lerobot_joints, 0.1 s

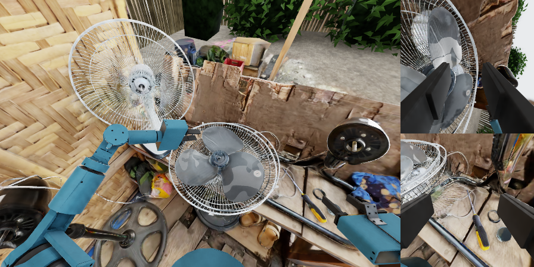R joints 88 -62 50 103 -26 -38 -123, 443 -389 222, 83 15 -53, 17 -98 0, 71. L joints -110 -101 104 -82 -38 58 -32, 643 107 273, 49 -74 -46, 13 -46 88, 34. Camera 270 4 727, 64 14 -76, 13 -99 -7
{"right_j1.pos": 87.7, "right_j2.pos": -61.9, "right_j3.pos": 49.9, "right_j4.pos": 102.8, "right_j5.pos": -26.2, "right_j6.pos": -38.3, "right_j7.pos": -122.9, "right_grip.pos": 99, "left_j1.pos": -109.8, "left_j2.pos": -100.9, "left_j3.pos": 104.2, "left_j4.pos": -82.0, "left_j5.pos": -38.3, "left_j6.pos": 57.5, "left_j7.pos": -32.5, "left_grip.pos": 47}

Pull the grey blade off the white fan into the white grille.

{"right_j1.pos": 87.7, "right_j2.pos": -61.9, "right_j3.pos": 49.9, "right_j4.pos": 102.8, "right_j5.pos": -26.2, "right_j6.pos": -38.3, "right_j7.pos": -122.9, "right_grip.pos": 99, "left_j1.pos": -110.3, "left_j2.pos": -100.0, "left_j3.pos": 104.8, "left_j4.pos": -86.9, "left_j5.pos": -37.3, "left_j6.pos": 61.7, "left_j7.pos": -36.3, "left_grip.pos": 47}
